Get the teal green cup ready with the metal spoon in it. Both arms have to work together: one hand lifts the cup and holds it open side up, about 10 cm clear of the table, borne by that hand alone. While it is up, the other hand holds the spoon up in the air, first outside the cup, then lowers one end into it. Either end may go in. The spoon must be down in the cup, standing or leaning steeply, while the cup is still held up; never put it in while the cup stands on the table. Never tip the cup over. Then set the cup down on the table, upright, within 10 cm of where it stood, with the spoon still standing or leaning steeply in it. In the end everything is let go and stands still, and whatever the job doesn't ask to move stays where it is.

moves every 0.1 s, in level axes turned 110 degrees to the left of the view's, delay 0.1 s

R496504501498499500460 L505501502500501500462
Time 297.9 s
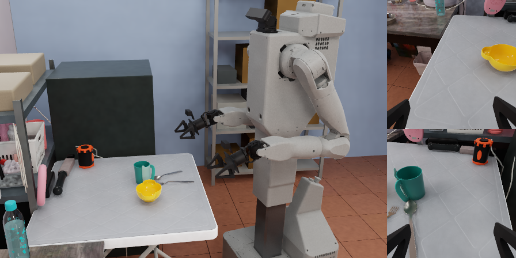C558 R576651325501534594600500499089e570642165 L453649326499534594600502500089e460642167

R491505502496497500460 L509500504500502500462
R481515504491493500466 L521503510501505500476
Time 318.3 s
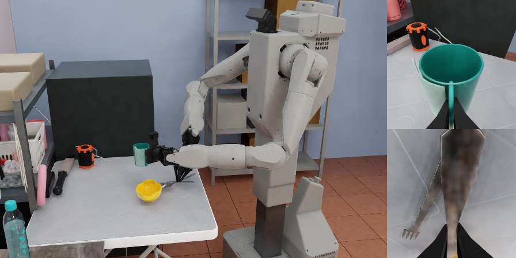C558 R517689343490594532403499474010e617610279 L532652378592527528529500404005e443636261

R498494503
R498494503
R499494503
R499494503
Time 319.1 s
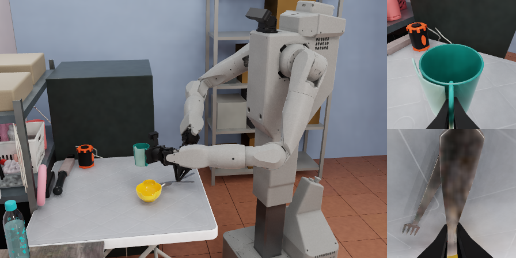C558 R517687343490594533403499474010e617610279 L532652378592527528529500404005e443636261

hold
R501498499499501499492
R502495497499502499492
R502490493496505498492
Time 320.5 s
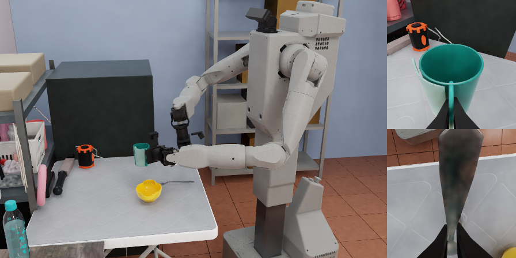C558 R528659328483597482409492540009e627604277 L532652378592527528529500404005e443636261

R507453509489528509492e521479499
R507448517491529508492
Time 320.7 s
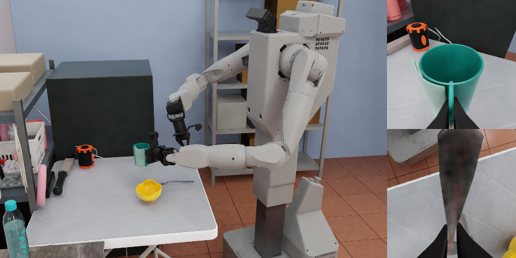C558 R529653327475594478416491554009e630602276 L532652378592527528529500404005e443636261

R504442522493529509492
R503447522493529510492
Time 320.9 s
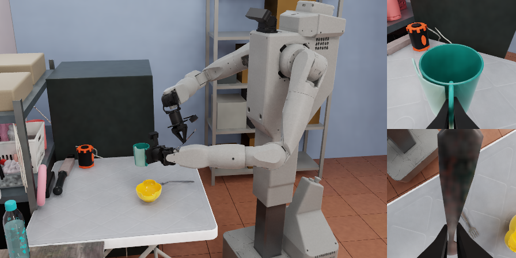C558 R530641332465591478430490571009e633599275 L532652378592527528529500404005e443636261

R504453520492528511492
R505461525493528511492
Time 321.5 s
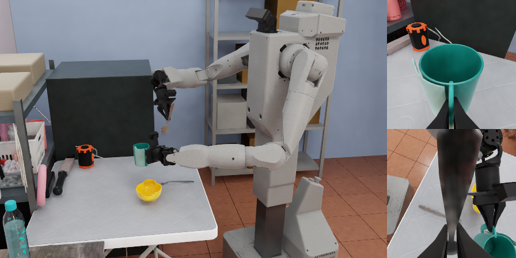C558 R533613352434575499488491599009e637598272 L532652378592527528529500404005e443636261

R503498553495525513492
R502502551497522512492
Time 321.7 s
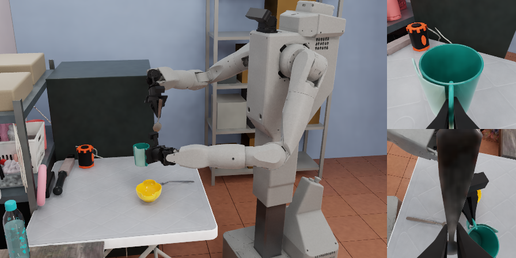C558 R536610363428569511508493599009e635601272 L532652378592527528529500404005e443636261

R501504545497519511492
R500504535498515509492
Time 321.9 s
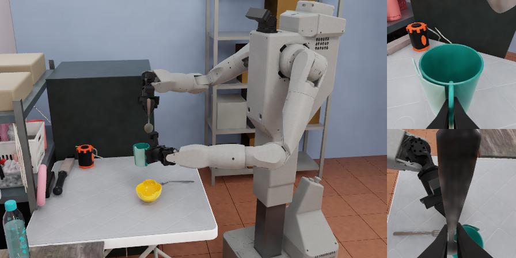C558 R537610374425563521524496597009e631605273 L532652378592527528529500404005e443636261

R499502529499512508492
R499504519499508505492
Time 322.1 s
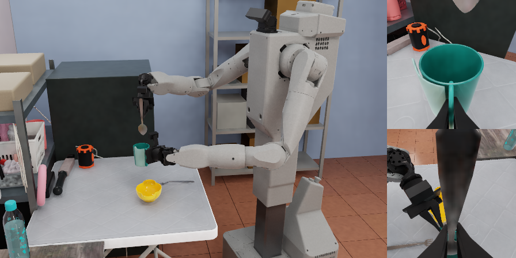C558 R537609381424559529534498594009e627608273 L532652378592527528529500404005e443636261

R498503511499505503492
R498503505499503501492
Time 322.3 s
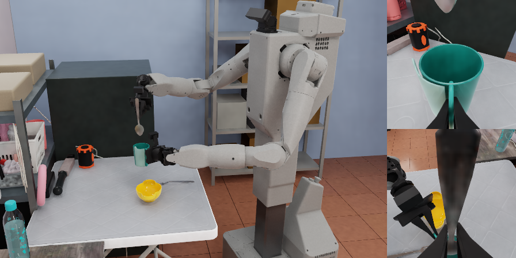C558 R537609385424556532539499592009e625610273 L532652378592527528529500404005e443636261

R499502502
R499502500
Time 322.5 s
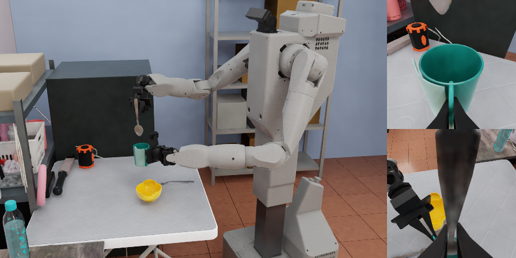C558 R537609385424556533540500592009e624610274 L532652378592527528529500404005e443636261

R499502500
R500502500
hold
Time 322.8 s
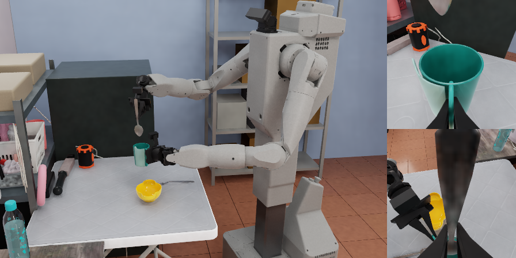C558 R537610385424556534540500591009e624610274 L532652378592527528529500404005e443636261

hold
hold
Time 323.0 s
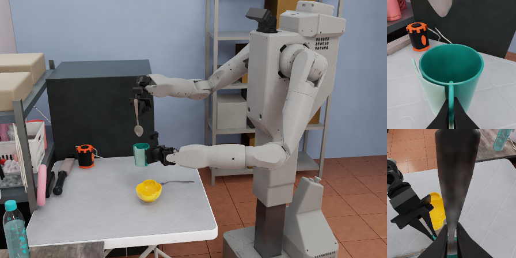C558 R537610385424556534541500591009e624610273 L532652378592527528529500404005e443636261

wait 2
R501504500
R501508499
R502519497
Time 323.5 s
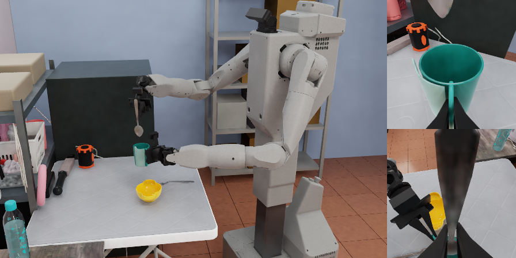C558 R537611385424556534541500591009e624611273 L532652378592527528529500404005e443636261

R504528496
R504538497
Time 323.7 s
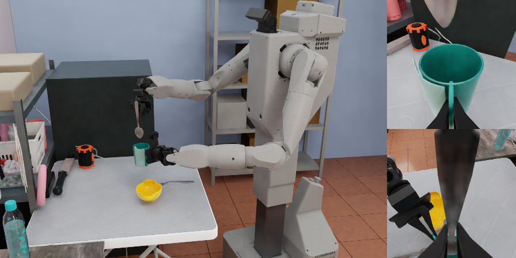C558 R537614385424556534541500591009e624612272 L532652378592527528529500404005e443636261

R503542498
R501543499
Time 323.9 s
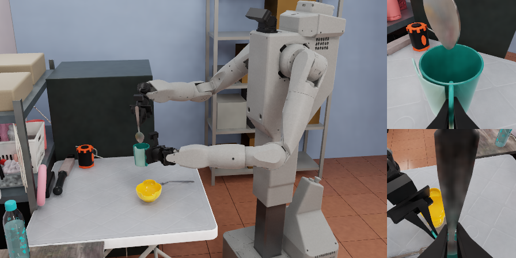C558 R538621384424555534541501591009e624614270 L532652378592527528529500404005e443636261

R499542498
R499537498
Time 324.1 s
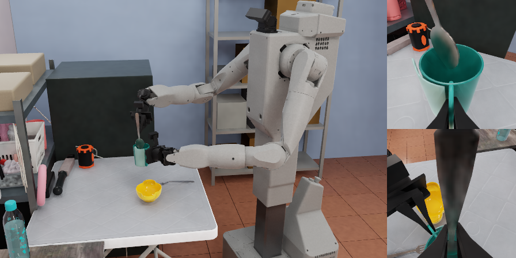C558 R539629384424556534541501591009e623616268 L532652378592527528529500404005e443636261

R500532499
R500522500
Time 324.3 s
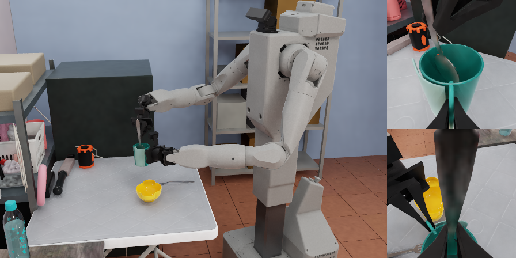C558 R538638384424556533541501591009e622618266 L532652378592527528529500404005e443636261

R500514500
R500508500
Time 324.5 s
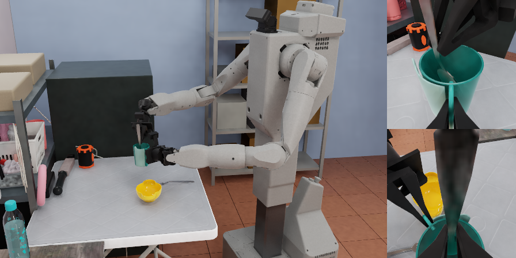C558 R538641384424556533541502591009e621619265 L532652378592527528529500404005e443636261

R500505500
R499502501501499500522
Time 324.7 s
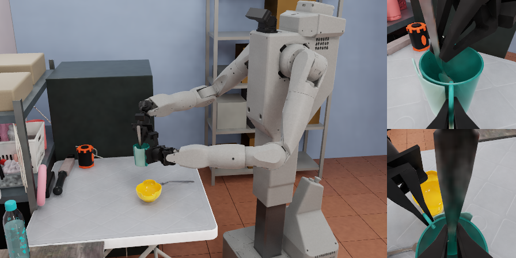C558 R538642383424556533541502591009e621620265 L532652378592527528529500404005e443636261

R500501501501500500522
R500500500500500500517
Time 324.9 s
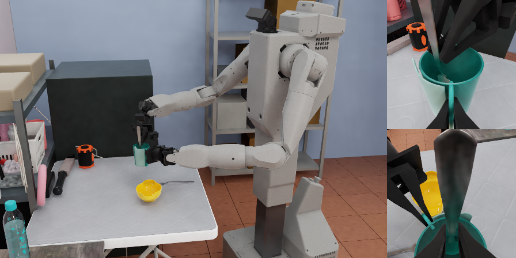C558 R538643384424556533541501591020e621620265 L532652378592527528529500404005e443636261

hold
hold
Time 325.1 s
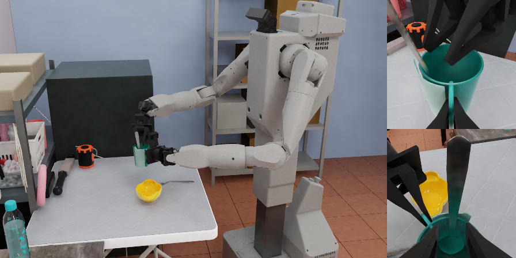C558 R538643384424555533541501591029e621620265 L532652378592527528529500404005e443636261

hold
hold
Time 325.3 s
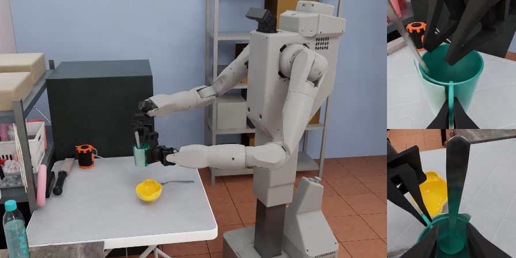C558 R538643384424555533541501591029e621620265 L532652378592527528529500404005e443636261

R503499499
R506498498
R513495493
R518491488
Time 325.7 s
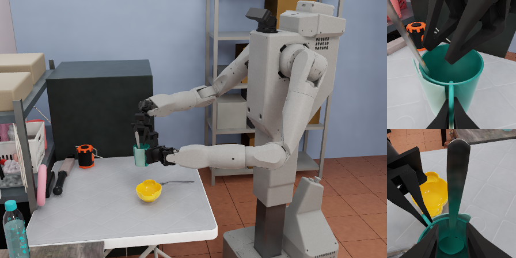C558 R539641383424555534540500591029e622619264 L532652378592527528529500404005e443636261

R526487479
R528483471
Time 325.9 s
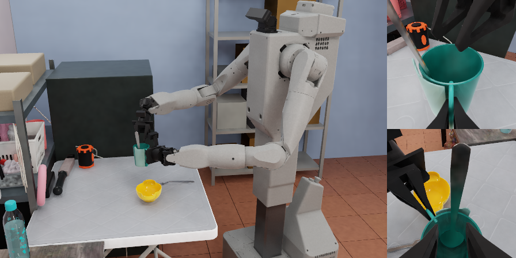C558 R542639381424555534541500591029e625619262 L532652378592527528529500404005e443636261

R524483467
R520484468
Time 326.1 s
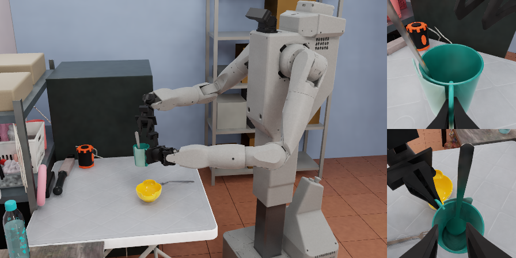C558 R547634376424555534541500591029e631618258 L532652378592527528529500404005e443636261

R513490476
R508495483
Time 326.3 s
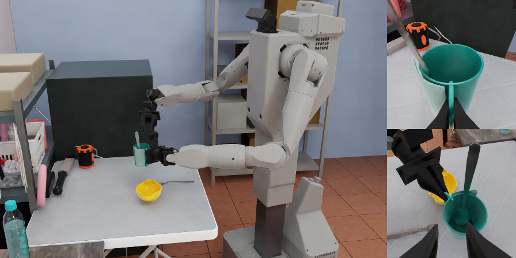C558 R551631370424555534541500591029e635616253 L532652378592527528529500404005e443636261

R503499492 L501501499500497500496
R501501496 L502503498500494500496
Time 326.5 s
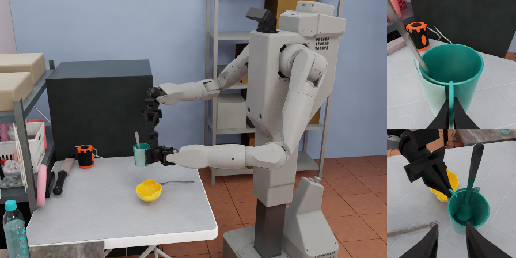C558 R552629368424555534541500591029e637615251 L532652378592527528529500404005e443637261

L504506495500487500496
L507512491499482500496
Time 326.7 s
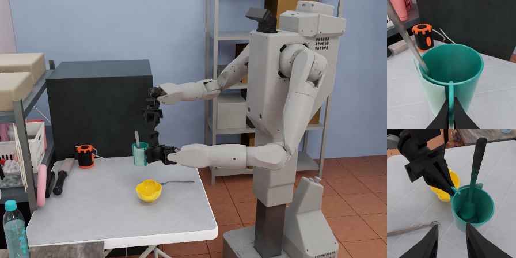C558 R552630367424555534541500591029e638615251 L532651379590526535536501407005e443638258

L510516485498477500496
L513518482498474500496
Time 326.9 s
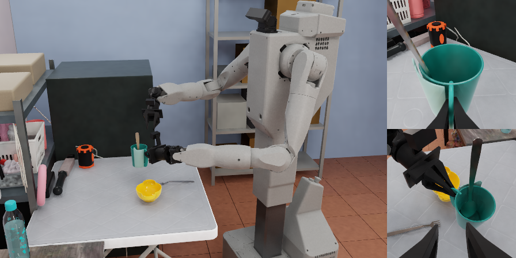C558 R552629367424555534541500591029e638615251 L532653378583527549550502414005e446642251

L515519482499475499496
L514520483499477498496
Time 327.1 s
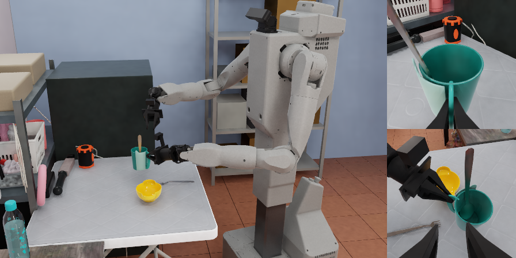C558 R552630367424555534541501591029e638615251 L534657375569527567569501428005e453647239

L511527487499484499496
L507529492499489499496
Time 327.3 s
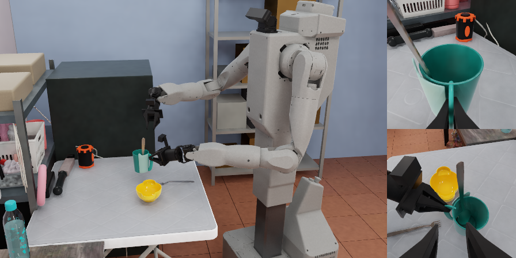C558 R552630367424555534541501591029e638615251 L537663372560527575578500438005e459649232

L502531497500492500496
L500533498500495501496
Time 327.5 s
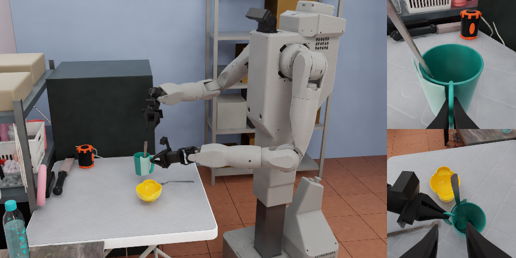C558 R552630367424555534541501591029e638615251 L537666371557526578581500441005e462650230

L501529498
L501522499
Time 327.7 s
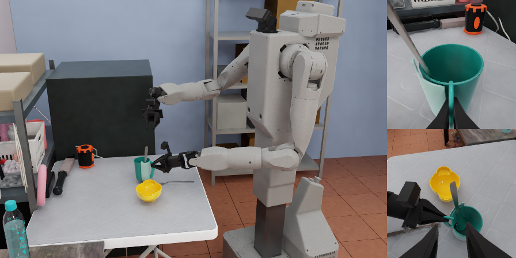C558 R552630367424555534541501591029e638615251 L537675371554527579583500444005e464650228

L501512500
L501507501
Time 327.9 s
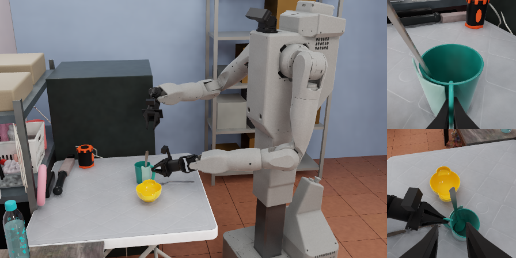C558 R552630367424555534541501591029e638615251 L537677371554527580583500444005e464650228

L501506500
L500505500
